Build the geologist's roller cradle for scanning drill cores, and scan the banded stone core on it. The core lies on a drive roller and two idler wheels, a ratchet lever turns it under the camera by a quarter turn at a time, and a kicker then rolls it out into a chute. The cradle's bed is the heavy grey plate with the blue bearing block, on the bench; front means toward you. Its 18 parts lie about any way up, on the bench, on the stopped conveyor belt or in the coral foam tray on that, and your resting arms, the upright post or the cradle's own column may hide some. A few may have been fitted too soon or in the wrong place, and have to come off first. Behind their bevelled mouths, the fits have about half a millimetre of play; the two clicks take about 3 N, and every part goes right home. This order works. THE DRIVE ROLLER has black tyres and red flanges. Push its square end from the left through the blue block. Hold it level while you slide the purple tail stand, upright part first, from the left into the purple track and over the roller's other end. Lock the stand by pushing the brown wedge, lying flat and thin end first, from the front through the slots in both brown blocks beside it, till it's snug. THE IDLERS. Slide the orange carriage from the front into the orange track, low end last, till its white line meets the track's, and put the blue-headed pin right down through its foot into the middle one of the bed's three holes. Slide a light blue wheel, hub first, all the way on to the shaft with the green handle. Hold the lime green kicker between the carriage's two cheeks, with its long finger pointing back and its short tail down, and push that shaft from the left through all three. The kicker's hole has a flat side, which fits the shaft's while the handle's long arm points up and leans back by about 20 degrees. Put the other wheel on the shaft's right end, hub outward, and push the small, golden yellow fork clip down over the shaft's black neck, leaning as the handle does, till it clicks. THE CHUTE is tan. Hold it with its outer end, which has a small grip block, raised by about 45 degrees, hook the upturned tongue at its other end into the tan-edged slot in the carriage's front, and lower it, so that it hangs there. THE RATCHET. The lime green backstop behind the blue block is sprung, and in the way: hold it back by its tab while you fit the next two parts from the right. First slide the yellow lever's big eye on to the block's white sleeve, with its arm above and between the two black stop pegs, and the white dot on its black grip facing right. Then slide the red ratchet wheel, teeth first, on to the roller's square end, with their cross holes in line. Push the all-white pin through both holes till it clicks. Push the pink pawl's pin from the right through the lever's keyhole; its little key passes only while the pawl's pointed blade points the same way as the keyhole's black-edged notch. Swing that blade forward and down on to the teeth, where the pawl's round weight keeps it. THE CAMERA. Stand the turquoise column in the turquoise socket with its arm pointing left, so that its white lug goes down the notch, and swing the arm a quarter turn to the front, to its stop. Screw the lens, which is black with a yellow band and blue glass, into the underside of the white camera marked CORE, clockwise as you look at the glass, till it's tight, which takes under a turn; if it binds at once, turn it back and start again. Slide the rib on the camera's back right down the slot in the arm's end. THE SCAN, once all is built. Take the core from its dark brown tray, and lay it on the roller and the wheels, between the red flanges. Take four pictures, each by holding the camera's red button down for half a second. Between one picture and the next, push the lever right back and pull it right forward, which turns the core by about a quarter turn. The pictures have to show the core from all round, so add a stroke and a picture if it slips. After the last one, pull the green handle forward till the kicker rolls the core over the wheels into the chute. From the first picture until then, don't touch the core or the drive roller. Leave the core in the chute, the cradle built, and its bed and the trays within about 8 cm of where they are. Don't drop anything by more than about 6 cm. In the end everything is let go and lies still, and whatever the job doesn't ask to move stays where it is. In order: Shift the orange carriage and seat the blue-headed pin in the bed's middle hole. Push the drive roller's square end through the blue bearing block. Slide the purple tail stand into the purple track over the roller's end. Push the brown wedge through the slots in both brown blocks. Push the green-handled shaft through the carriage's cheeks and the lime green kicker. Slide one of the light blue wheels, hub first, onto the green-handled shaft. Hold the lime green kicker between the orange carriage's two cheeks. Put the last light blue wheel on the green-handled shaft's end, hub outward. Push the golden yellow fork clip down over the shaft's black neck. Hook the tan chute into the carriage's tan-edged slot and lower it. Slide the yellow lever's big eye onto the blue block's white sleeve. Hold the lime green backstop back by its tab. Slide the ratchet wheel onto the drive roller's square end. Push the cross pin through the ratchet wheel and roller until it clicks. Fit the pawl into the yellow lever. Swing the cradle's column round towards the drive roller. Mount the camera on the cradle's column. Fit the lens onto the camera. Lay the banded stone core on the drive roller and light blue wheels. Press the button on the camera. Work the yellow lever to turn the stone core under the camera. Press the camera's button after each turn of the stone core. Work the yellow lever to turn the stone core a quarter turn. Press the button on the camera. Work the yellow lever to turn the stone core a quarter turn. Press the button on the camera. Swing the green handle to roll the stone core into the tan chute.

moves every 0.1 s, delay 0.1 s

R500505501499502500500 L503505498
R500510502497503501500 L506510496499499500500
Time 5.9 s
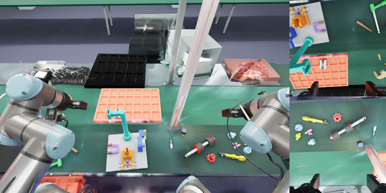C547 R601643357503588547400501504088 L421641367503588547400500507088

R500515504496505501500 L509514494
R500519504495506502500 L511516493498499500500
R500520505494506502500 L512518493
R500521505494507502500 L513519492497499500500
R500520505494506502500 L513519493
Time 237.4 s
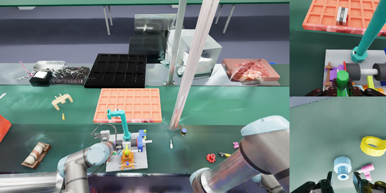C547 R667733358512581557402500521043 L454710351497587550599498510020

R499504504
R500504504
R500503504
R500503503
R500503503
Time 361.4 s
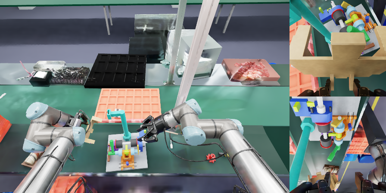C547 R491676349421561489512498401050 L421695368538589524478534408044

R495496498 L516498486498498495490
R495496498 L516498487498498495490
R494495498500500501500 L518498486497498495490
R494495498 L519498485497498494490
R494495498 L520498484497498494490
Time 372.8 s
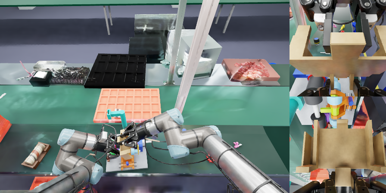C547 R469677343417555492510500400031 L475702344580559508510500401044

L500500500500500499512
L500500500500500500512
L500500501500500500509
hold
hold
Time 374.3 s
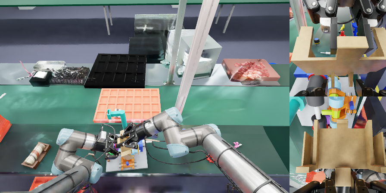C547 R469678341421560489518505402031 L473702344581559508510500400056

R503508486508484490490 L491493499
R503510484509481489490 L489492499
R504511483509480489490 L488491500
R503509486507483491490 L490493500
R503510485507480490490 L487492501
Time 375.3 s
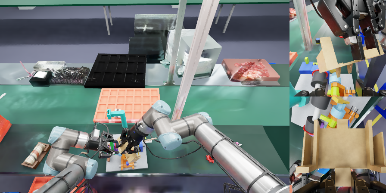C547 R472685332444578472558513420031 L465697344580559508510500400056

R503510486504480493490 L485494503
R503510485503480494490 L483495504
R503509486503480494490 L482495504500500501500
R503509485502479494490 L480495505
R504509485502478494490 L479496506500500502500
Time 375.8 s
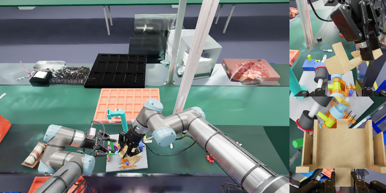C547 R473687328455582465573512432031 L461696345580560508510500400056

R504509485501479494490 L479496506
R504510485500478495490 L479496507
R503510485500478495490 L478496507500500502500
R503510485499478496490 L478496507
R503510485499478496490 L478497507
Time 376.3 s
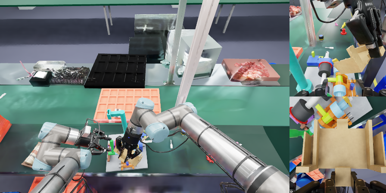C547 R474690324468585457587508451031 L454695347579561508510500400056

R503510485498478496490 L477498508500500502500
R504510485498477497490 L477498508
R503507488498483498490 L483498506
R503507488497483498490 L482498506500500502500
R503507488496482498490 L482498506
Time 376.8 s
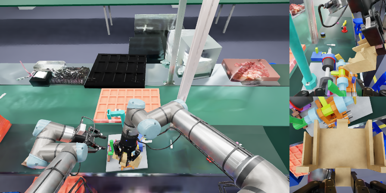C547 R475693319482585450596504472031 L447694349577563508510500400056

R503508487496481498490 L480498507
R502507490496484498490 L484499506
R502507489496484499490 L483499506500500502500
R502507489495484499490 L483499506
R503507488495483499490 L482498507
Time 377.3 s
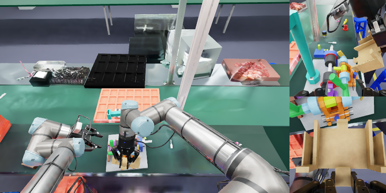C547 R476695316491583445599502487031 L442694350576564508510500400056

R503506489495485499490 L484498506
R502509492495486499490 L484498506500500501500
R502511495495488500490 L485499505
R501513497495489500490 L485499505500500502500
R501513499495490500490 L486499505
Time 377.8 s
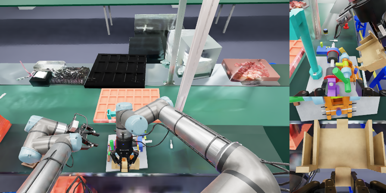C547 R477698314501580440600501502031 L438693352576565508510500400056

R501513499495491500490 L487499505
R501510499496493500490 L490499504
R501509501497495500490 L492499503
R500508502498497500490 L493499502
R500508503 L494499502
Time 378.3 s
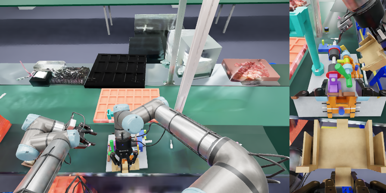C547 R477701314506577437600501510031 L434693353575566508510500400056

R500507504 L494500502
R500507504 L494500502
R500506504 L495500502499500501500
R500506504 L495500502
R500505504 L496500502
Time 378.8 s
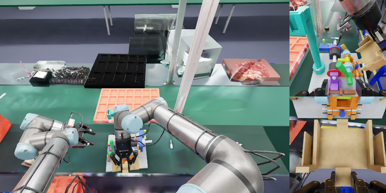C547 R477703315506577437599501510031 L432693354575566507510500400056

R500505504499500500490 L496500501
R500504503 L497500501
R500504503 L497500501
R500504503 L497499501
R500504503 L497499501
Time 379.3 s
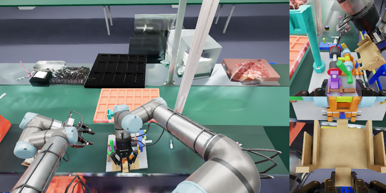C547 R477704316506577436599501510031 L431693354574567507510499400056

R500504503 L497500501
R500503503 L497500501
R500503503 L497500501
R500503503499500500490 L497500501
R500504503 L497500501
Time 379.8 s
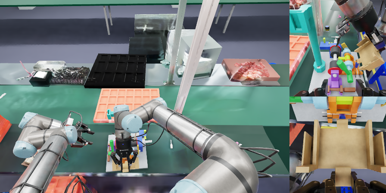C547 R477705316506577436599501510031 L430693354574567507510499400056

R500503503 L497500501
R500503502
R500502501
hold
hold
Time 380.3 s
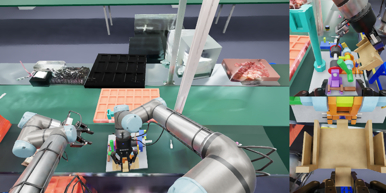C547 R477706317506576435599501510031 L430693354574567507510499400056

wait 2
R500501502
R500501503
R500501503
R500501504
R500501504
R500501504499500500490
R500501504
R500500504
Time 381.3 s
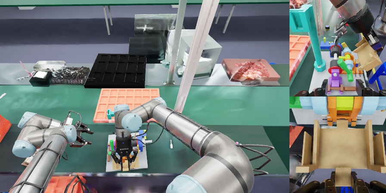C547 R477707319506576435599501510031 L430693354574567507510499400056

R500500503
R500500503
R500499503
R500499503
R500499503
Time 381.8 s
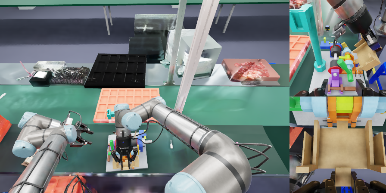C547 R477707320506575435599501510031 L430693354574567507510499400056

R500500504501500499490
R500500503
R500500504502500500490
R500500504503500500490
R500500504504500500490
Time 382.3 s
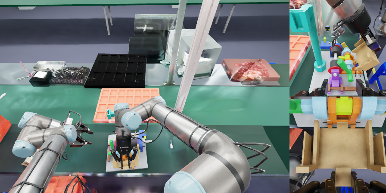C547 R476707320506576435599501510031 L430693354574567507510499400056

R500500503504500500490
hold
hold
hold
hold
